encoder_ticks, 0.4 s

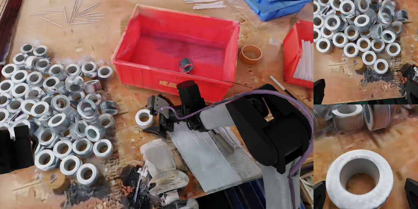R joints 17 130 62 25 -49 -36, 414 6 15, 25 86 -45, 96 -27 1, 89. L joints 12 74 91 -80 6 11, 273 289 311, 46 -1 -89, -1 -100 1, 90. Camera 100 37 702, 46 -9 -88, -20 -98 0
2237,3523,2748,2334,1493,1644,89,2182,2895,3084,1139,2116,2171,90

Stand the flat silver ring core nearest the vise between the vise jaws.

2238,3535,2747,2360,1467,1659,90,2182,2895,3084,1139,2116,2171,90
